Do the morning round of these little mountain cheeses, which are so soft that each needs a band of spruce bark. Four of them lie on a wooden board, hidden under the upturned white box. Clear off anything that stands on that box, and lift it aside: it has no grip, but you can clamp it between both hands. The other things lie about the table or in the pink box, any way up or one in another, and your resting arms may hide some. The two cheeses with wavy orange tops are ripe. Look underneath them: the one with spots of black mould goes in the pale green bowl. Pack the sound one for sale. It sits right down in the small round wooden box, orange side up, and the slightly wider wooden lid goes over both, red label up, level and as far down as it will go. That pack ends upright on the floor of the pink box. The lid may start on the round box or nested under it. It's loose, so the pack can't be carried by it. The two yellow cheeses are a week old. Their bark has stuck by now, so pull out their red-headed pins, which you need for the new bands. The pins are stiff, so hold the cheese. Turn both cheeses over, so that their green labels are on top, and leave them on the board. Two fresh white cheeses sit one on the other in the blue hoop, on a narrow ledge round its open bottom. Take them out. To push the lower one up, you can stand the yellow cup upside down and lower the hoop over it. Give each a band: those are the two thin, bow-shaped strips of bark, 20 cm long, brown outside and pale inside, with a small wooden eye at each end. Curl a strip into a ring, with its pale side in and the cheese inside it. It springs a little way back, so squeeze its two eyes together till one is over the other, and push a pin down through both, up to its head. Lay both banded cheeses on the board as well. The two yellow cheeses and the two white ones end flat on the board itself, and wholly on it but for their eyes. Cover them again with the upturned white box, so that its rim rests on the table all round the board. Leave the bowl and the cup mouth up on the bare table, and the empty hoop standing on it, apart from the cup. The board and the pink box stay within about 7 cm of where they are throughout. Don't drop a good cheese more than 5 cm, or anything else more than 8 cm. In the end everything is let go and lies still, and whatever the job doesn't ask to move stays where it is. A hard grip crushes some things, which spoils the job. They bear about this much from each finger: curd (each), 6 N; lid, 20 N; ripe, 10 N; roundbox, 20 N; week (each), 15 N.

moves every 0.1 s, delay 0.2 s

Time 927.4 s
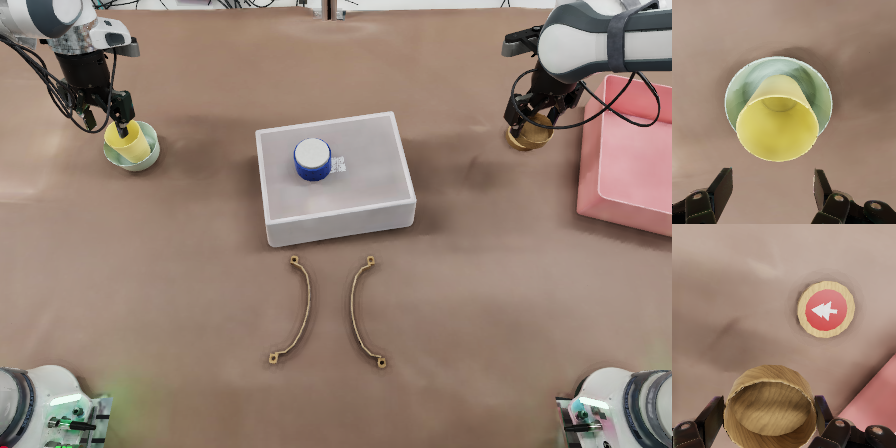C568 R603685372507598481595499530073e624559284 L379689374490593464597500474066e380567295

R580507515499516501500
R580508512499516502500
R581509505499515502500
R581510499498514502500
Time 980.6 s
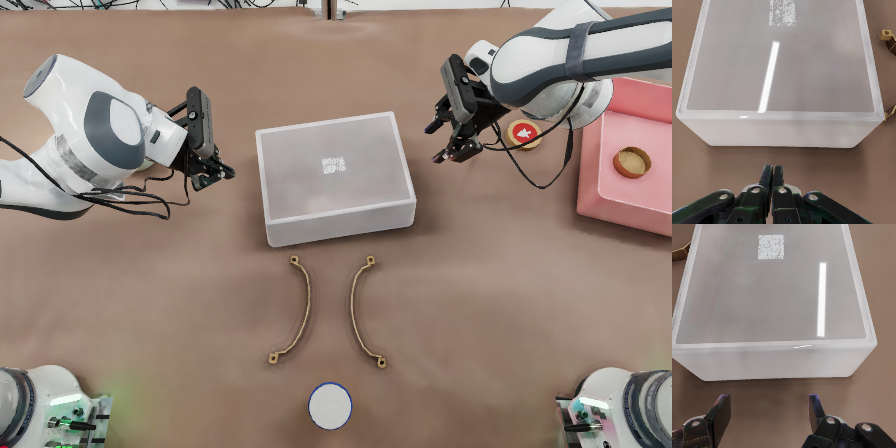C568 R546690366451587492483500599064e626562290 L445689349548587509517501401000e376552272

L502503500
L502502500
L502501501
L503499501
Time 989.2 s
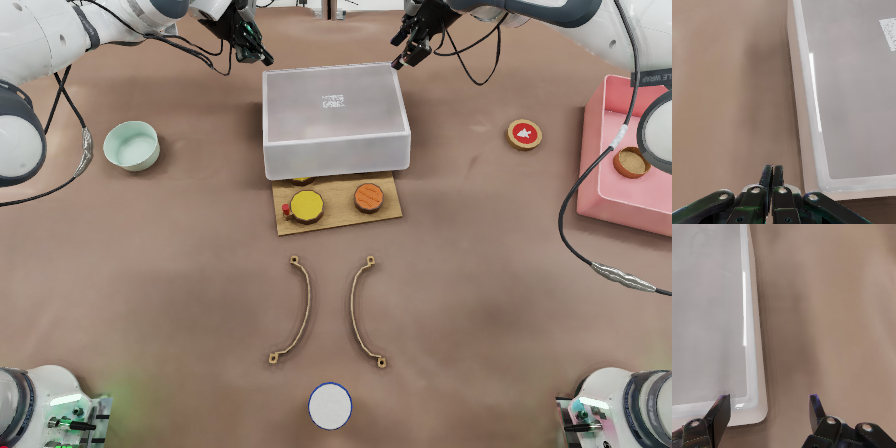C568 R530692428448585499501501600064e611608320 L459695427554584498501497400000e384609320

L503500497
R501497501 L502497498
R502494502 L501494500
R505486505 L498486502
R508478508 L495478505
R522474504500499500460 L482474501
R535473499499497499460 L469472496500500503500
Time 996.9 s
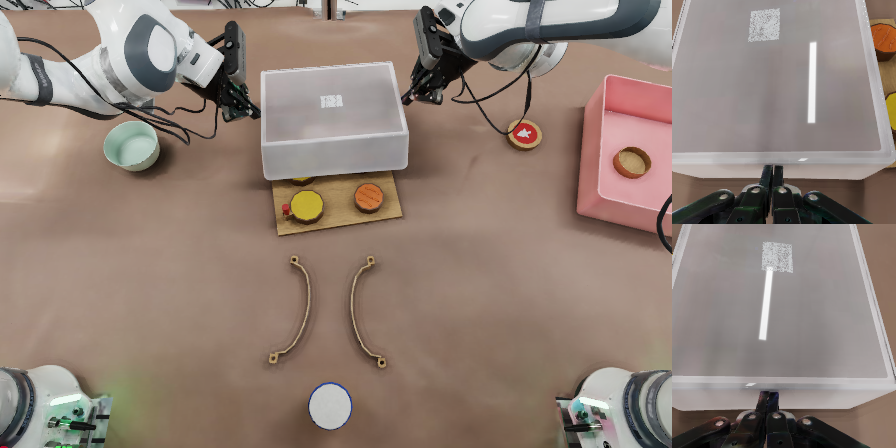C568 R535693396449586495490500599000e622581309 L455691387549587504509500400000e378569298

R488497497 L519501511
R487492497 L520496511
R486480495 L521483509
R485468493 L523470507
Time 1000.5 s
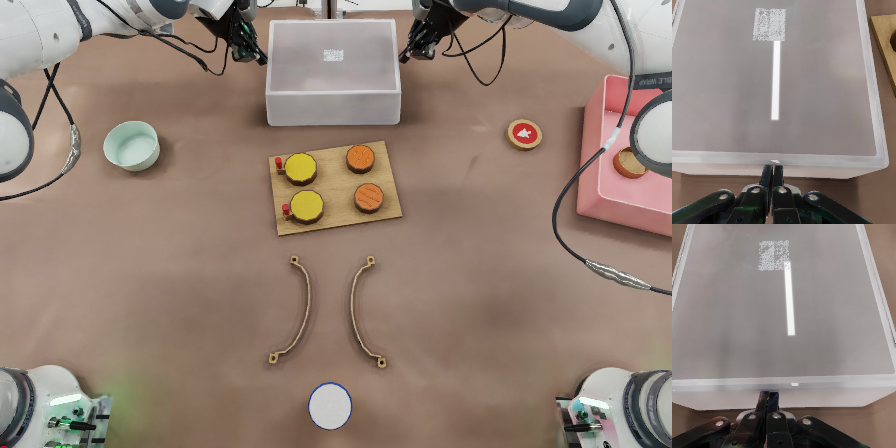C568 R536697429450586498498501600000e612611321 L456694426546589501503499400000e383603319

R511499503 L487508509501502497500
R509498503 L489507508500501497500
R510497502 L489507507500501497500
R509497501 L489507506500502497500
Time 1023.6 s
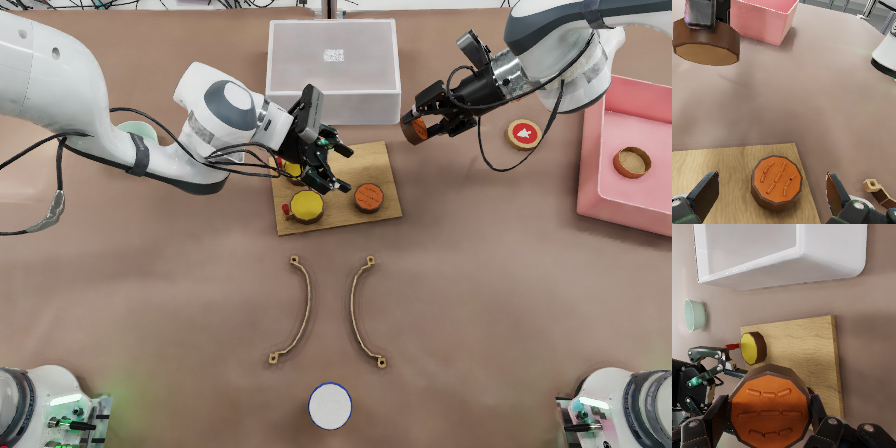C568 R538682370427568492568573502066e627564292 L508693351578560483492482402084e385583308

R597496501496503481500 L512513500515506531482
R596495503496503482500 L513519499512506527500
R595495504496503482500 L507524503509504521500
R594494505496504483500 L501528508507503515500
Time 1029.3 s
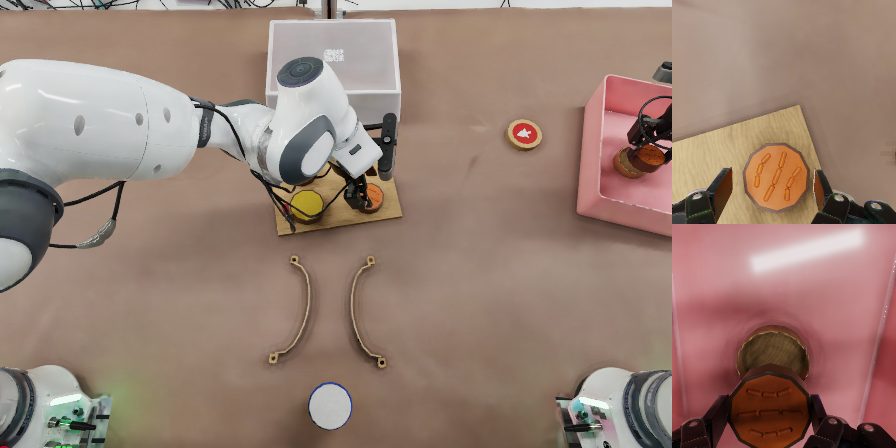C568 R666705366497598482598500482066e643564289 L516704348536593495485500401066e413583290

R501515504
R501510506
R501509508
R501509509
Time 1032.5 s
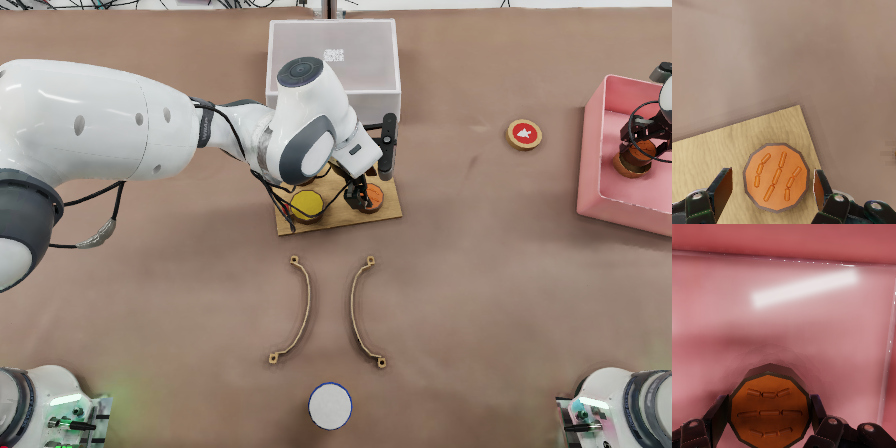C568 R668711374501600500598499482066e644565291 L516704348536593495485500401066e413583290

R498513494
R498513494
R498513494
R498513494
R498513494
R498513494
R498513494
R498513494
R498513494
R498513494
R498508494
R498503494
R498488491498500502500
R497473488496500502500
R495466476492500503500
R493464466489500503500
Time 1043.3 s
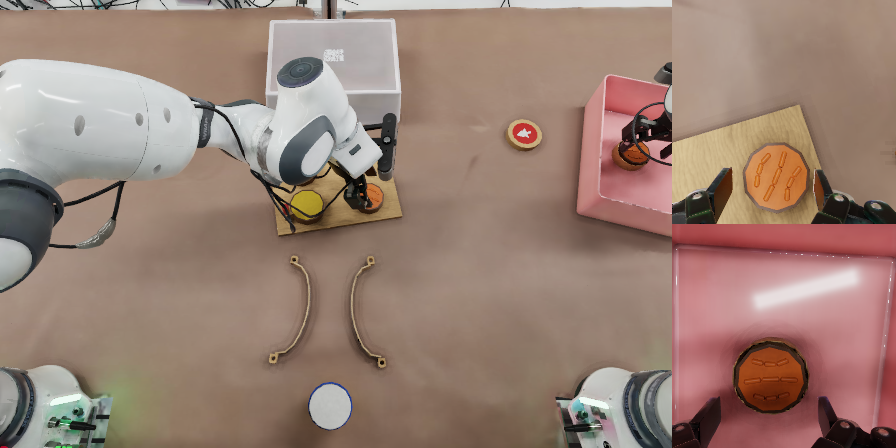C568 R667708371501600501598499481078e643563288 L516704348536593495485500401066e413583290

R499494493
R499493494
R499493495
R499493495
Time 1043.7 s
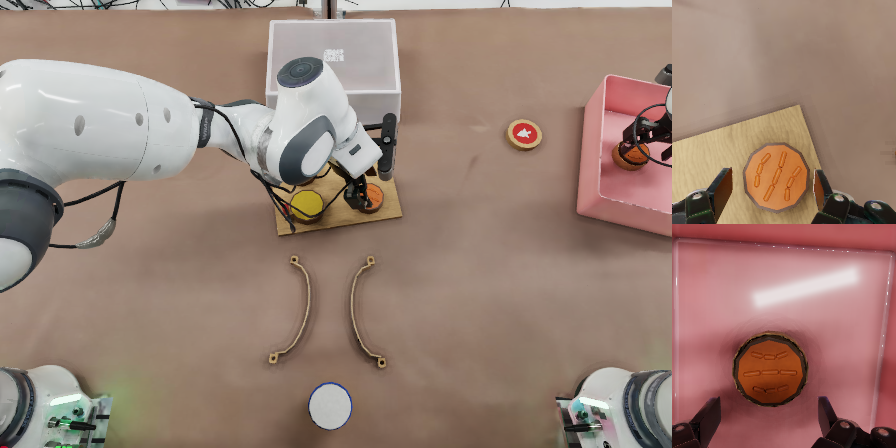C568 R667708370501600500598499482078e643562287 L516704348536593495485500401066e413583290

R499493495
R499493495
R498494496
R498495498
R497498499
R497500500
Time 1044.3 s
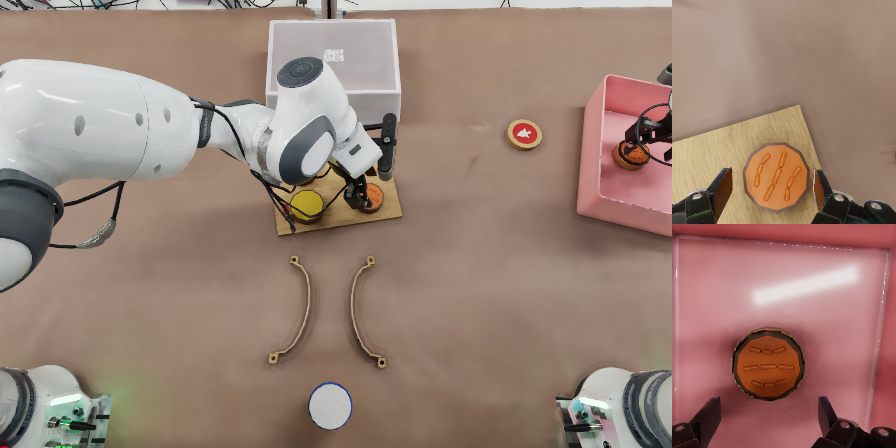C568 R667706369501600499598499482078e643561286 L516704348536593495485500401066e413583290

R497501501
R498501501
R498501501
R498501501
R498501501
R498501501
R498501502
R498501502
R498495502 L502503500500498500518
R498489502 L504506500500497500518
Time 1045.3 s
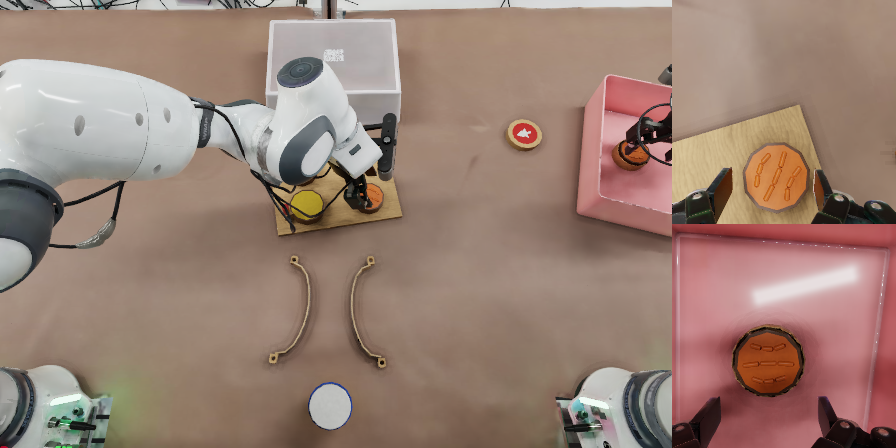C568 R667706368501600499598499482078e642561285 L516704348536593495485500401066e413583290

R498486502 L505512500500497500518
R498484502 L506516499500496500507
R498487502 L507516499500496500500
R498492501 L508517500499496500500
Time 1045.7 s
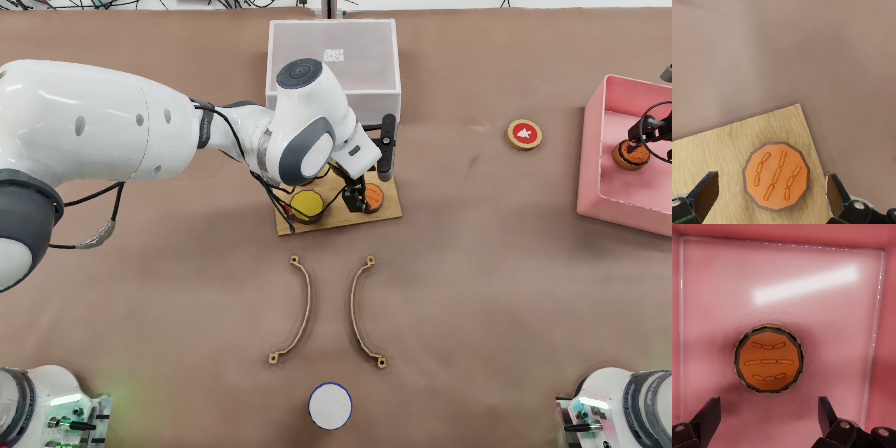C568 R667703368501600499598499482078e642560284 L515705348536593495485500401084e413584290

R498497501 L508517501499497500500
R498500501 L508516502499497500500
R498501501 L508515503500497500500
R498501501 L509514503
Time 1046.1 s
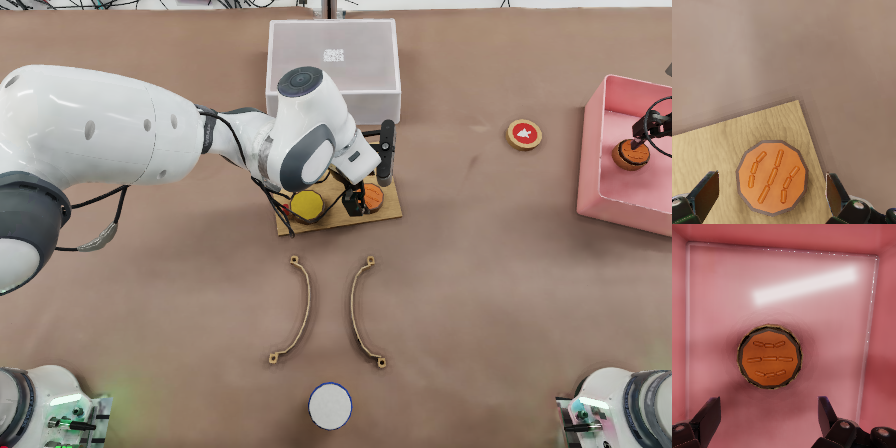C568 R667701369501600499598499482078e641559282 L515708347536593495486500401084e414585291

R498501501 L509514503
R498501501 L510512503
R499501501 L510509503
L510507503
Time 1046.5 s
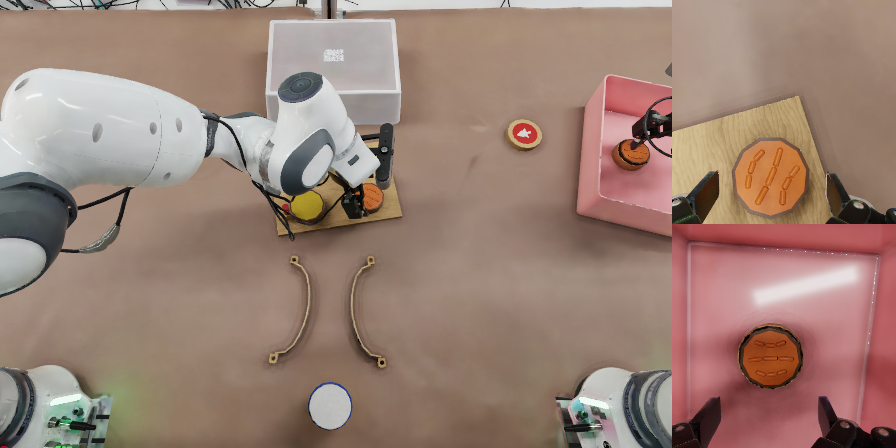C568 R667701369500600499598499482078e641559282 L515711347536593495487500401084e414586291

L510506504
L510506504
L510506504
L510506504
L510506504
L509506504
L508505504
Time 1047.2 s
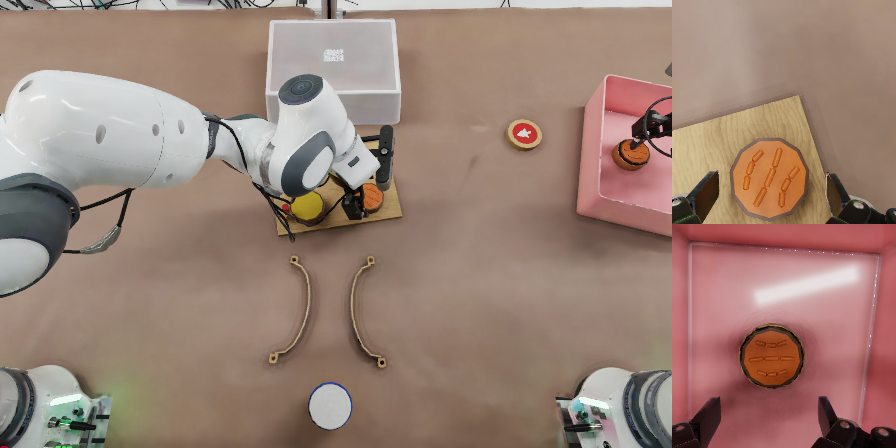C568 R666701369500600499598500482078e641559282 L515712347536593496487500401084e415587291

L505503503
L502501503
L500500503
L500499503
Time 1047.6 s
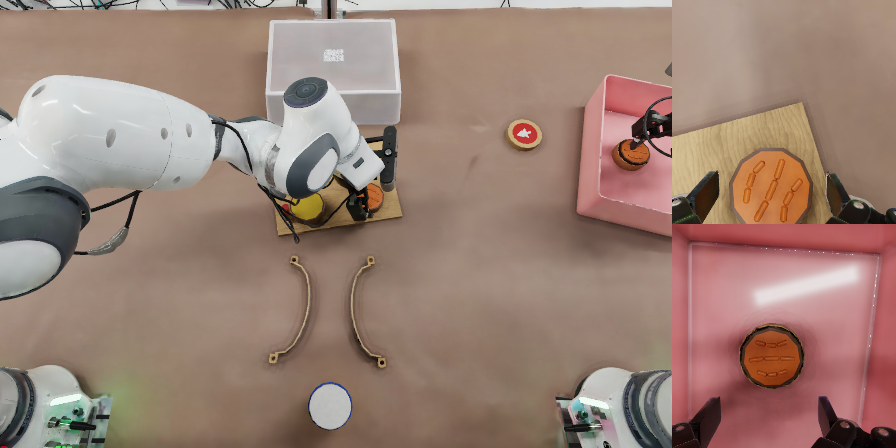C568 R666701369500600499598500482078e641559282 L517713347536593496488500401084e416589292

L500499502
L500499502
L499500502
L499500502
L499500502
L499500502
L499500502
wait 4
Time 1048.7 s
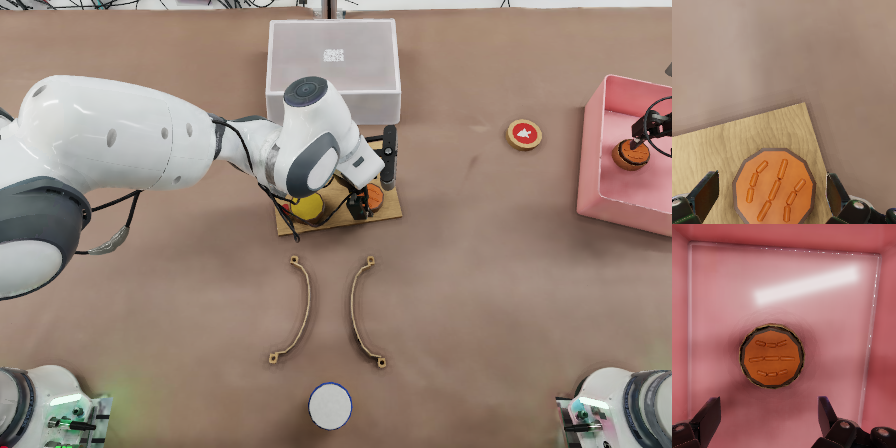C568 R666701369500600499598500482078e641559282 L517713348536593496489500401084e416589292

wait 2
R500495502500500500506 L500500500500500500481
R500490502500499500507 L500500500500500500481
R499475502501497500506 L500500500499500500482
R499461501500496500500
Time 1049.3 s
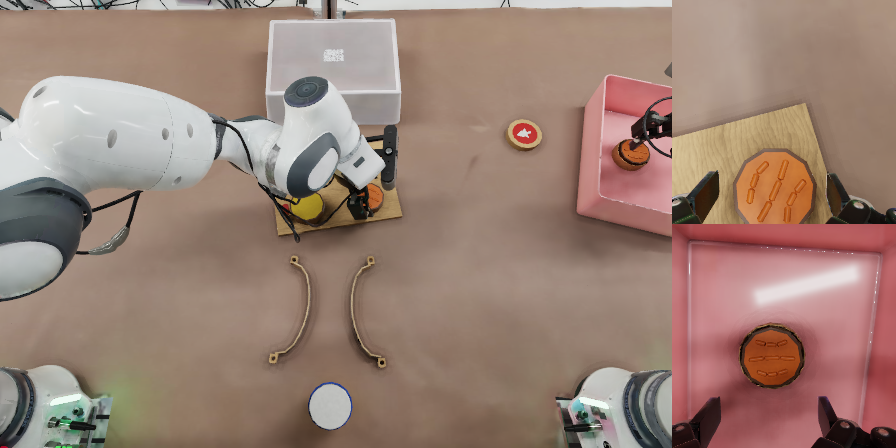C568 R666701369500600499598500482084e641559282 L517713347536593496489500401069e416589292

R479453504500494500500
R460448508500492499500
R437458512501490499500 L499494500
R423469514500489499500 L499489500
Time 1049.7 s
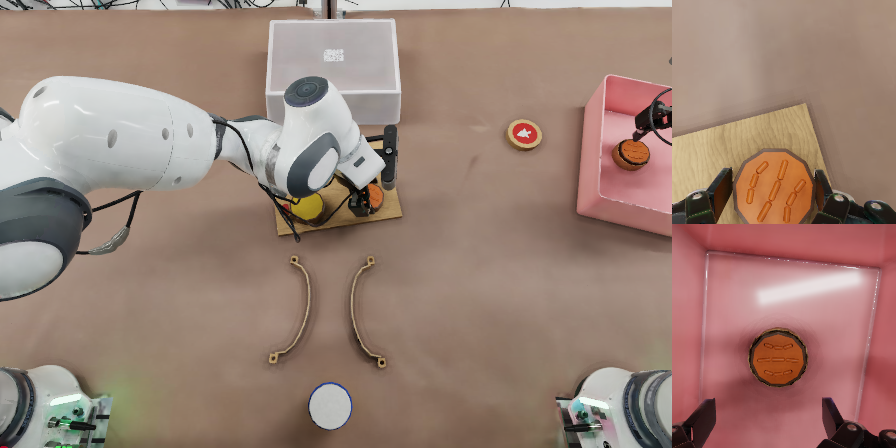C568 R664694371499600499599501487084e639557280 L517713348536593496489500401066e416589292

R417482515500490499500 L497474500
R417491516500491499500 L494461500
R422500518500491499500 L473452504
R426508520500491498500 L451447507
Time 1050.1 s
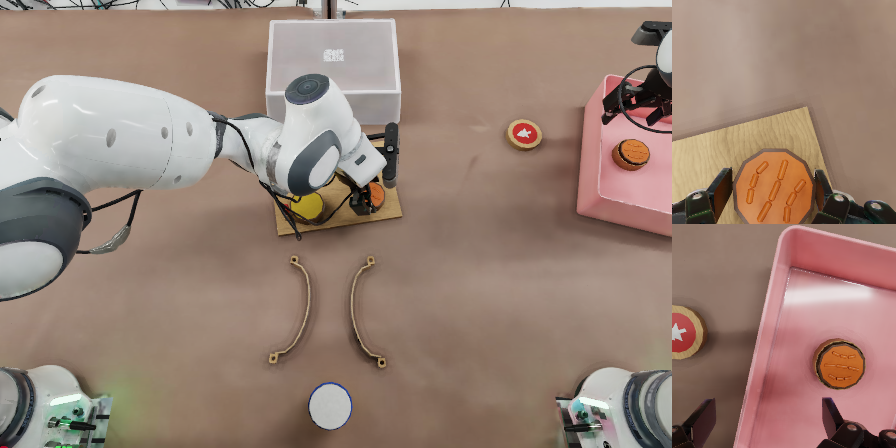C568 R642686377499600500600501500084e633555277 L518711348537593496489500401066e415588291

R437525520499491498481 L425455510
R446540521499491497481 L405465510500502502500
R464551518500492497482 L396475506499503501500
R478556517501493498500 L396482501498504500500
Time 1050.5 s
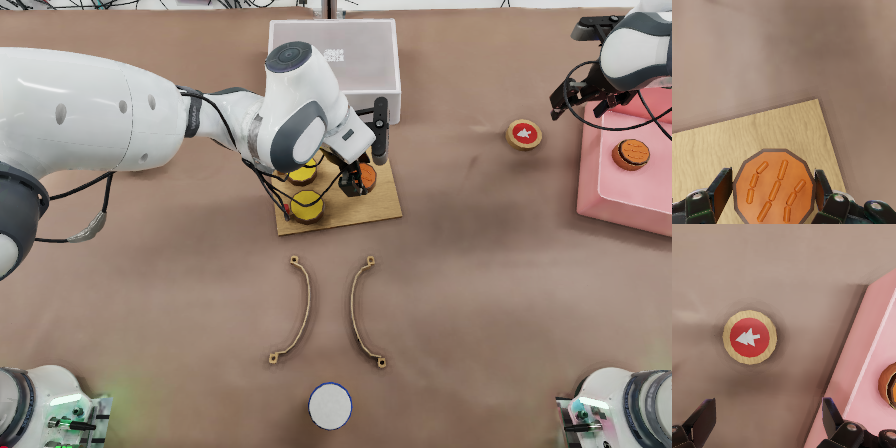C568 R618688380498600500599502511076e629557281 L509699355536593498491501400066e409580291

R491551514501496498500 L399485498498504499500
R500543511501497497500 L403486497499504499500
R504529510502499497500 L406485497499503499500
R504518509502500496500 L408485497499503499500
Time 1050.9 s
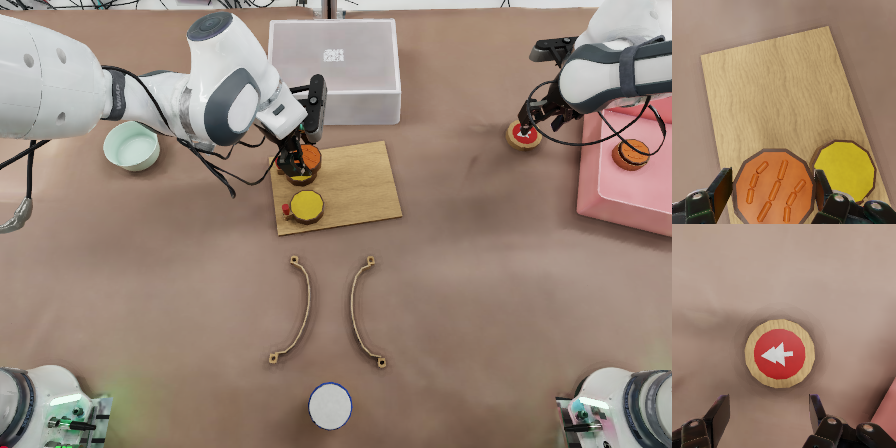C568 R609703383497600498598504519065e629564292 L480696363535594497490501401066e395569291

R504508508502501496500 L409484497499503498500
R503502507502501496500 L409484498500503498500
R503499507502501496500 L409485499500503498500
R503499506502500496500 L410486500500503498500
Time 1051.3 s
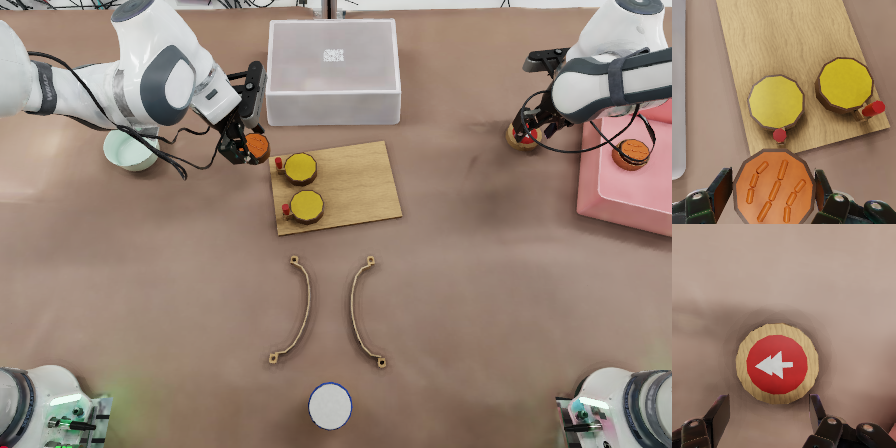C568 R609710383496600498598504520065e630568297 L450693369534594496489500401066e382563289

R504500505502500496500 L411486501500503498500
R504500504502500496500 L412486502500503498500
R504501504502500496500 L413486502500503498500
R504501504502501496500 L415487502500503498500
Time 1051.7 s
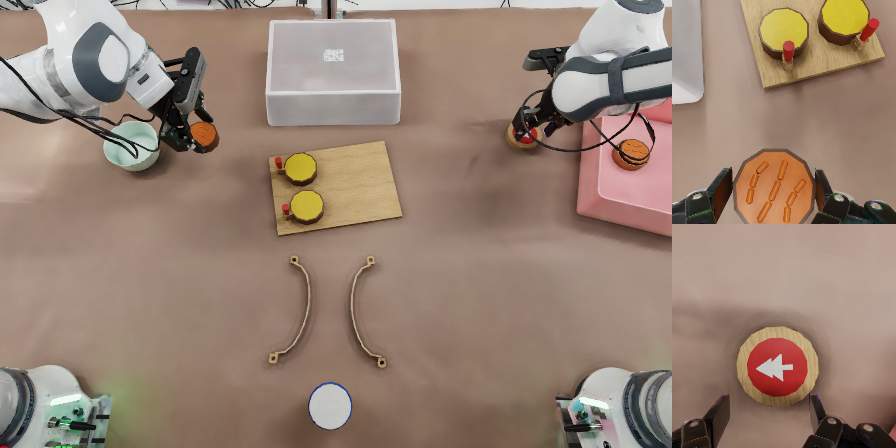C568 R609709384496600498598504520065e630568297 L426692374534594496488500401066e374560288

R504501504502500496500 L421490501501503498500
R504501504502500496500 L427493502501503498500
R504501504502500496500 L440499501501503499500
R504501504502500496500 L450504501500503499500
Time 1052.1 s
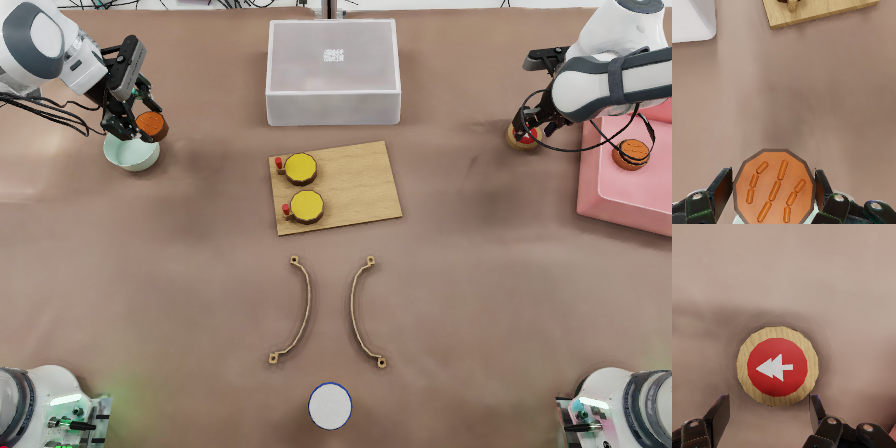C568 R609709384496600498598504520065e630568297 L399690379534594496488500401066e367558287

R504501504502500496500 L470514499500503499500
R502500504502501496500 L486523498500504499500
R501500503 L497524497500504499500
L502522498501504499500
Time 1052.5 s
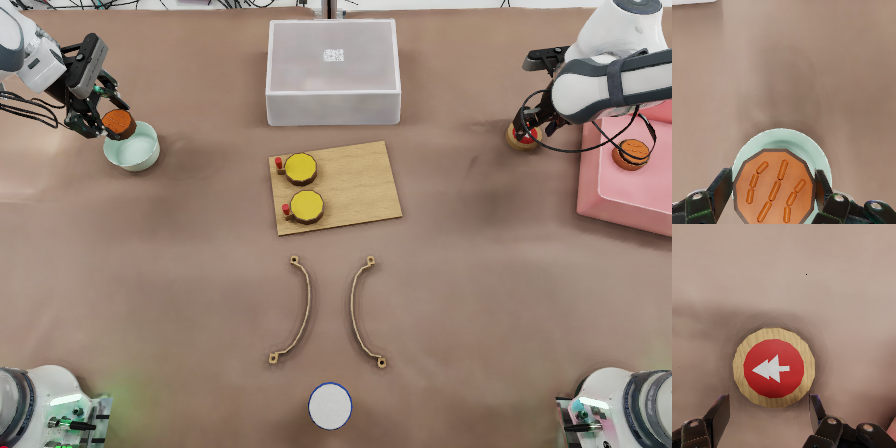C568 R610709384498600499598502520065e630568297 L384692380535594496489500401066e363559288

L502513500501503499500
R502499501 L503505500502503498500
R502499501 L504500500502503498500
L504498500502502498500
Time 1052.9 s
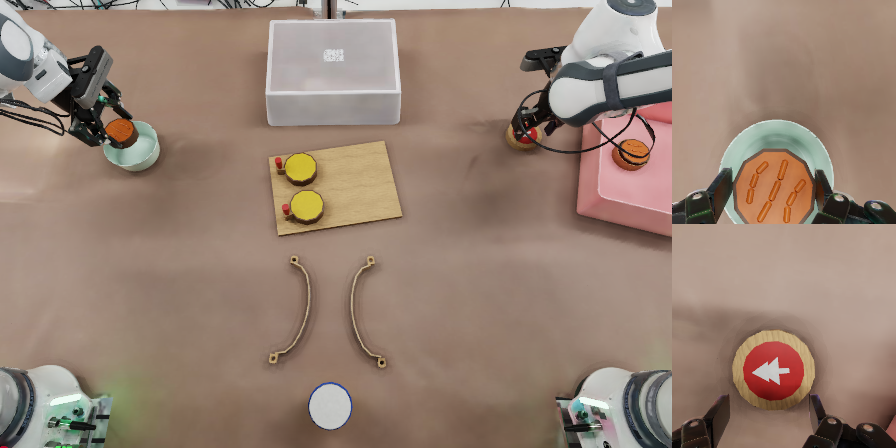C568 R610710385500600500598500520065e629568297 L383698380534594494488498401066e362561292

L504498499502502498500
L504498498502502498500
L504499498502502498500
L504499498502502498500
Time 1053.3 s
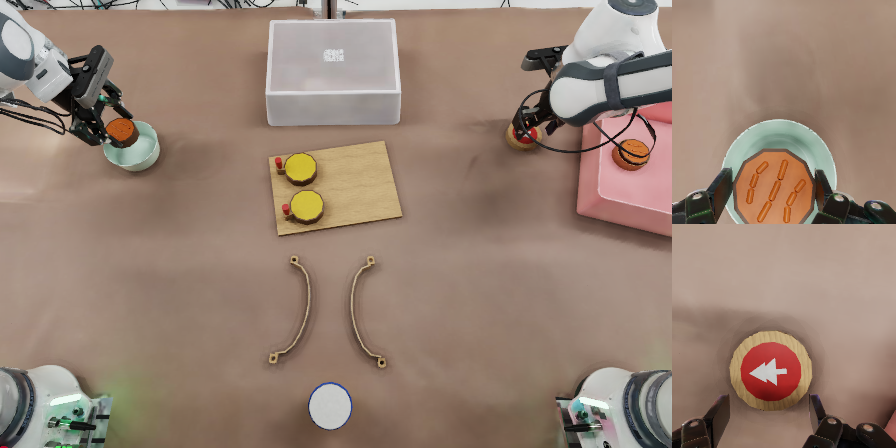C568 R610709385500600500598500519065e629568297 L383698380534594494488498401066e362562292

L504499498502502498500
L504499498502502498500
L504499498502502498500
L503499498502502498500
L502499497
L500499497
L499500496
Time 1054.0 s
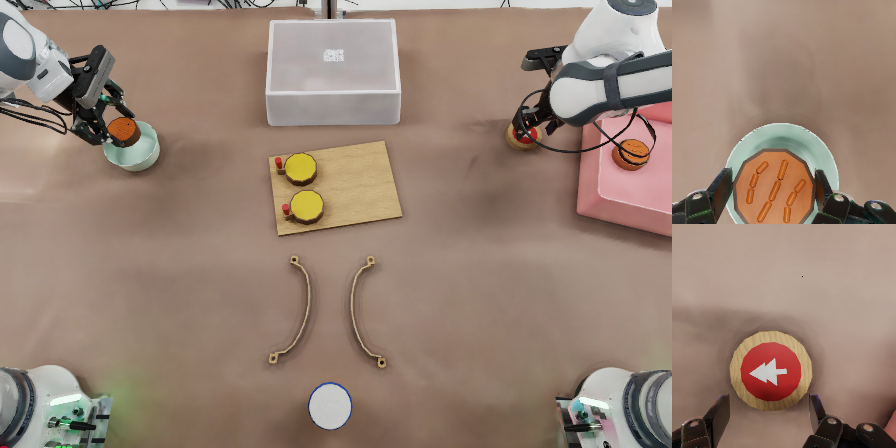C568 R610709385500600500598500519065e629568297 L384698381535594495485500401066e362562292

L499500496
L500500496
L500500496
R500500499500500500519 L500505496
R500500499500500500519 L499511496
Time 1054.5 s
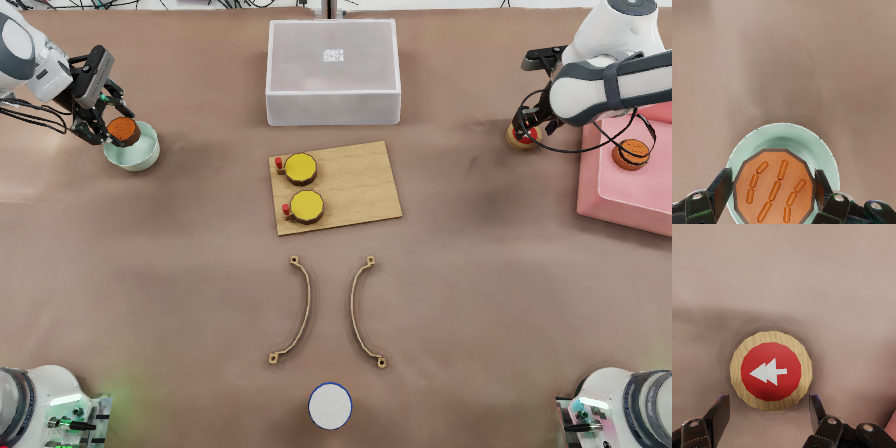C568 R610709385500600500598500519065e629568297 L384698381535593495485500401066e362562292

R500500499500500500519 L499519496
R500500499500500500506 L500524497
L500524498
L500522498
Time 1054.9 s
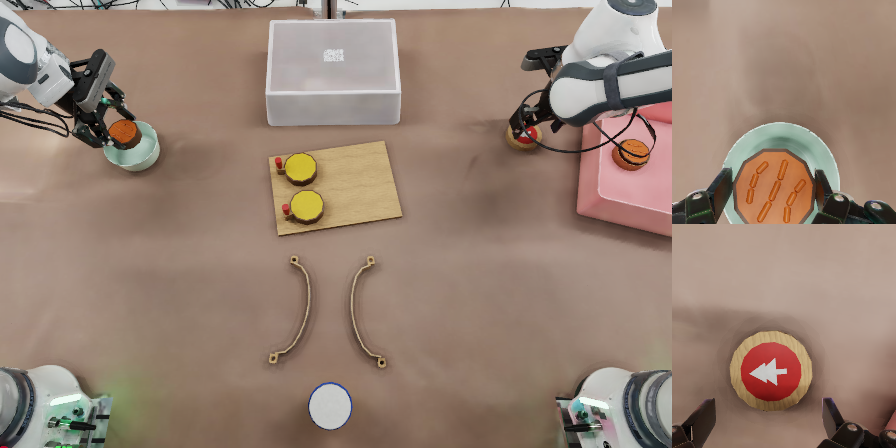C568 R610709385500600500598500519084e629568297 L383700380536593495485501401066e362562293

L500518499
L500514500
L500512501
L500510501
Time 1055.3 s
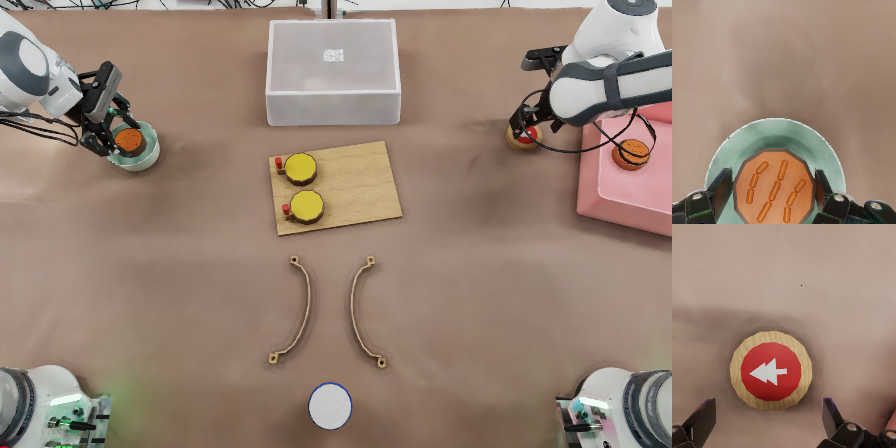C568 R610709385500600500598500519084e629568297 L383707379535593495485500401066e362565296

L501507501
R500500499500500500481 L501508502
R500500499500500500481 L501508502
R500500499500500500482 L500508502
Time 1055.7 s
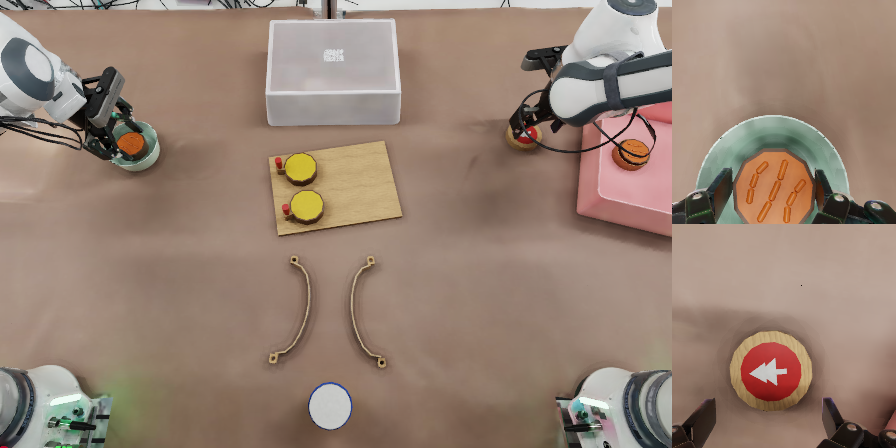C568 R610709385500600500598500519084e629568297 L383710379535593495485500401066e362566298

L500506502
L500503503
L500501503
L501500503
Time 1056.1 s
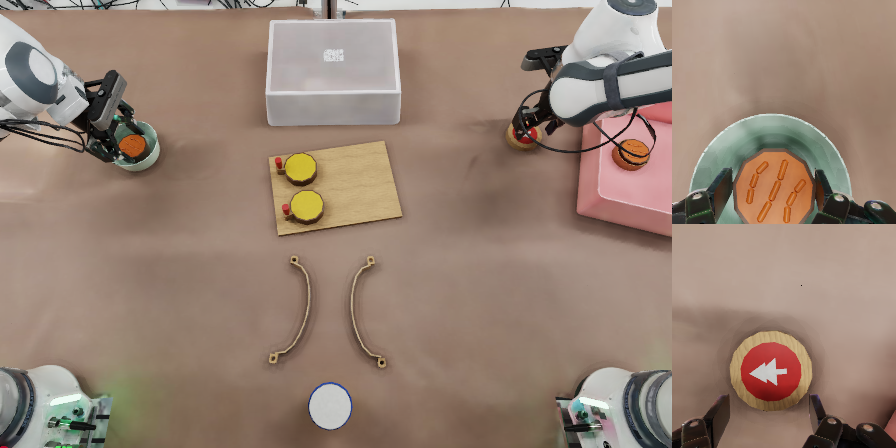C568 R610709385500600500598500519065e629568297 L383712379535593495485500401066e362567299

L501500503
L501500503
L501500503
L500500503
L500500503
L500501503
L500501502
hold
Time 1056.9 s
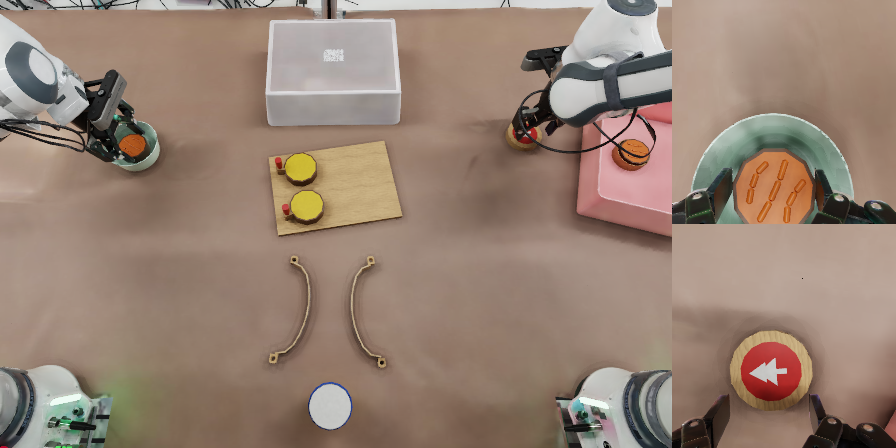C568 R610710385500600500598500519065e629568297 L383712379536593495486501401066e362567299

hold
hold
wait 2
R500505498500499500519 L501500499500500500506
R501510497500498500519 L501500499500500500506
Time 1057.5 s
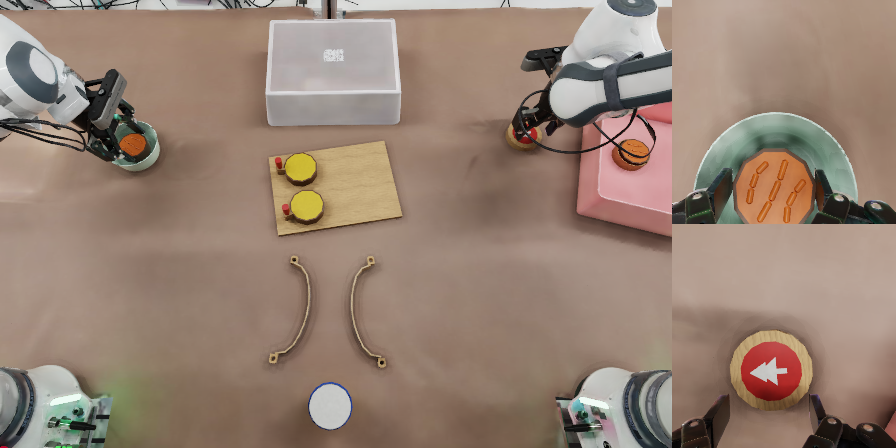C568 R610710385500600500598500519065e629568297 L383712380536593495486501401066e361568299

R501518496500497500519 L500500499500500500506
R501524496499497501506
R500527502 L500495499
R500529508 L500490499
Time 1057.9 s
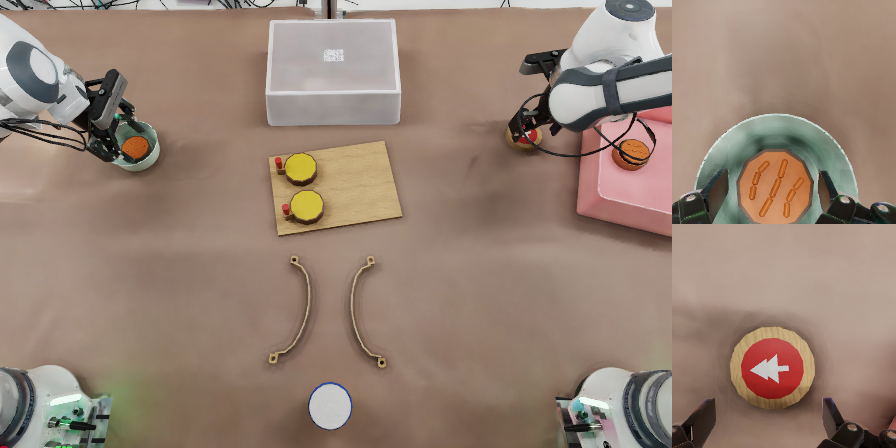C568 R610711384500600501598499521084e629568297 L384712380536593495486501401072e361568299

R500523510 L500490499
R499517515 L500485497
R499512519 L500482495
R498508521 L499480494
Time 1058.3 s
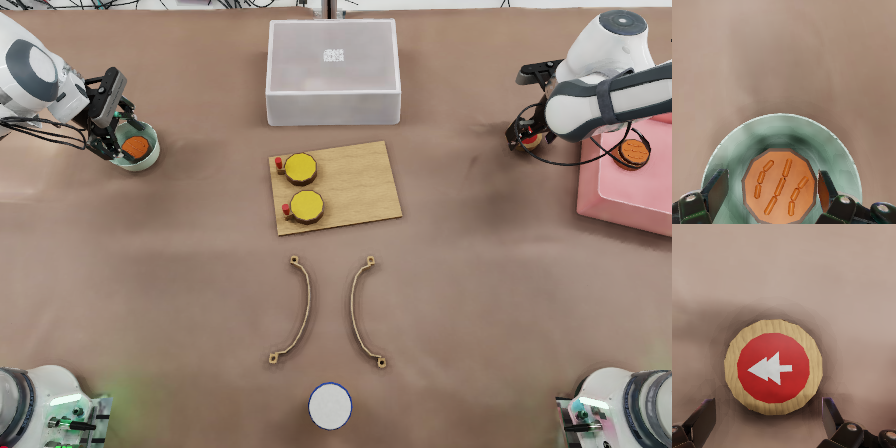C568 R610717382499600500598501522084e629570300 L384711381536593496486501401072e361567299

R498508520 L499480493
R499508518 L498481493
R500509515 L498485492
R500509515 L497487491
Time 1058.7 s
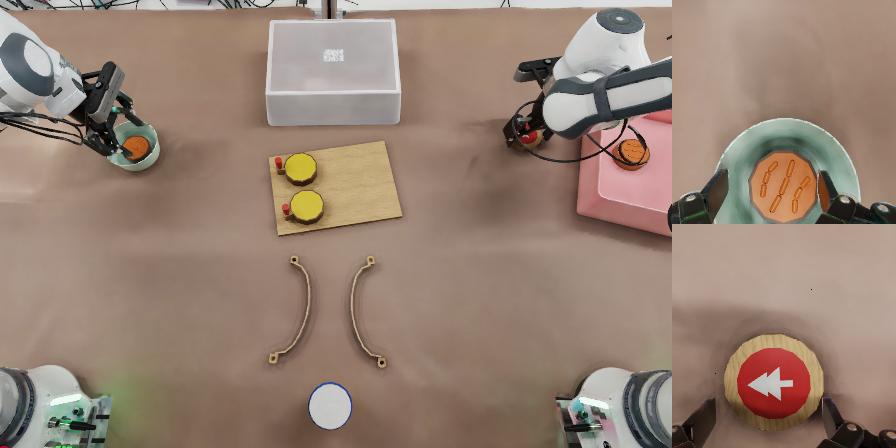C568 R609717385499600501598501522084e630572301 L384708382537593497485502401072e361566298

R500509515 L497487490498499502500
R500508515 L497488490497499502500
R500508513 L497489490497499502500
R501508511 L496491490497499502500
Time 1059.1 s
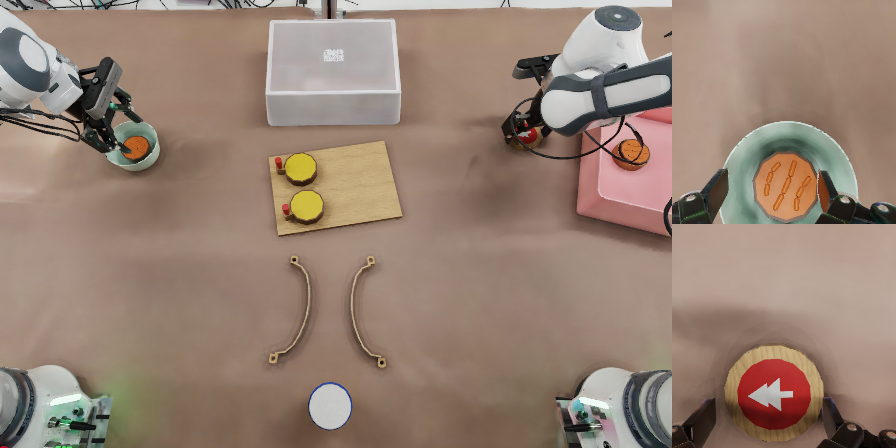C568 R608717387499600502598501522084e629573302 L385706382537593497485503401072e361565297

R501508509 L495493491498499502500
R502508507 L495494491498499502500
R501508507 L495494491498499502500
R501508506 L496494491498499502500
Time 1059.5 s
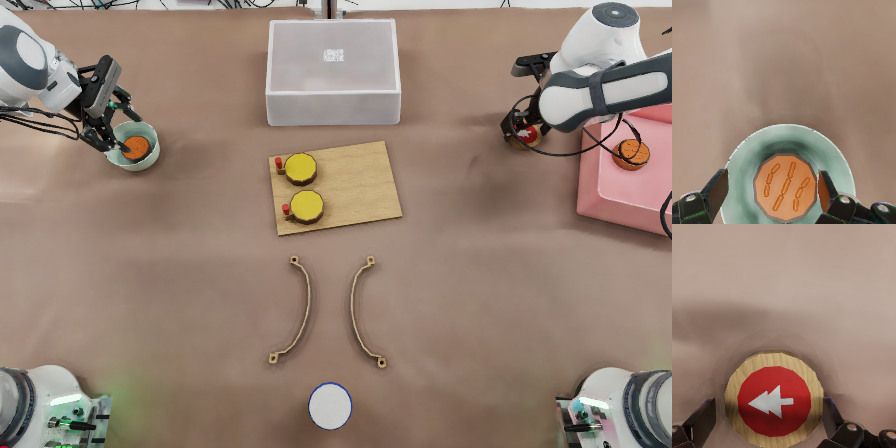C568 R608717389499600501598501522084e629574303 L385705382537593496484502401072e361565296

R501508505 L496494491498499502500
R501508504 L496494491498499502500
R501508504 L496494491498499502500
R501508504 L496494491498499502500
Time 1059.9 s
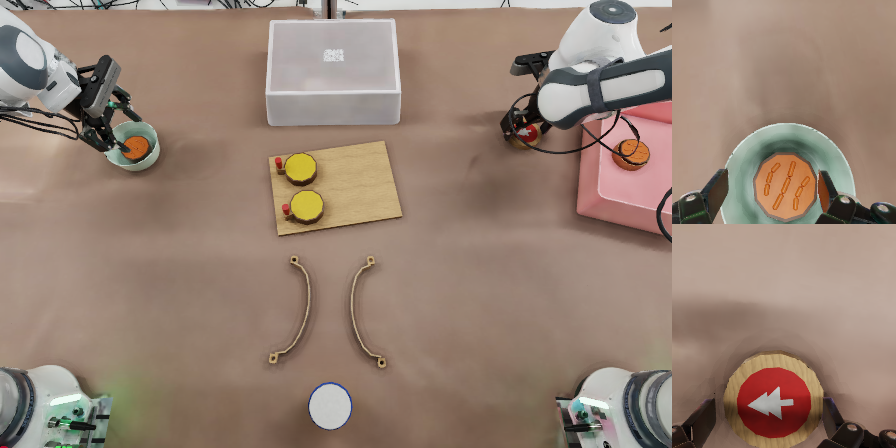C568 R608718389500600500598500522084e629574303 L385705382538593496485502401072e361565296

R501508504 L496494491498499503500
R501508504 L495496491498499503500
R500508504 L496498492
R500507504 L497500493
R499503504 L497501494
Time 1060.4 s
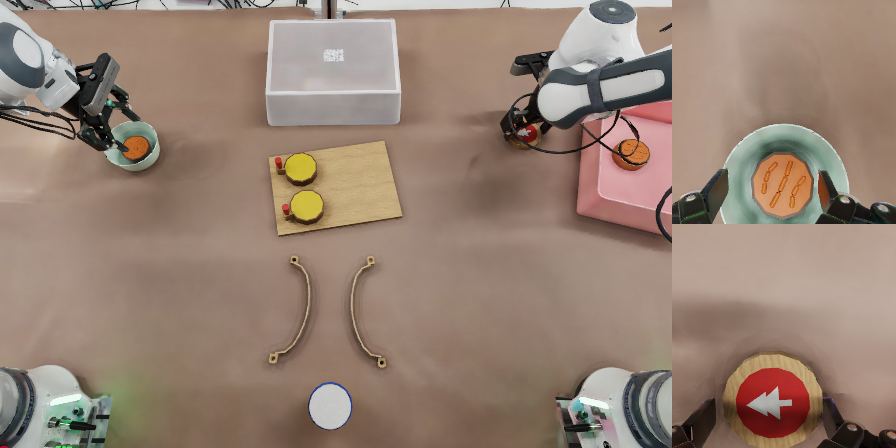C568 R609718389500600500598500522084e629575304 L384703381537593496486501401072e361564295

R499498504 L497502495
R499494503 L498501496
R499493502 L499500498
R500494500
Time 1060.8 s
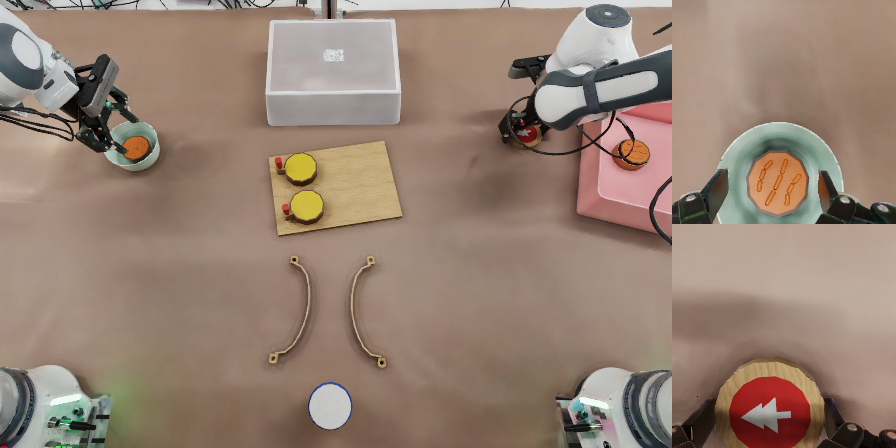C568 R609721390499600499598501522084e629577306 L384703380536593495486500401072e361563294

R500495499
R500496498
R500496498
R500496498
R500496498
R500496498
R500496498
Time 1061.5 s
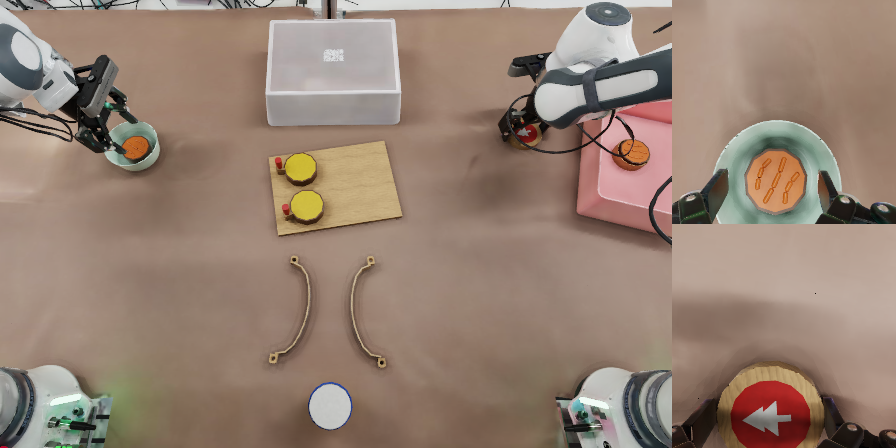C568 R608721391499600499597501522084e629577306 L383703380536593495486500401072e362563294

R500496498
R500496498
R501496497
R501497497501500500494 L505500500500500500513
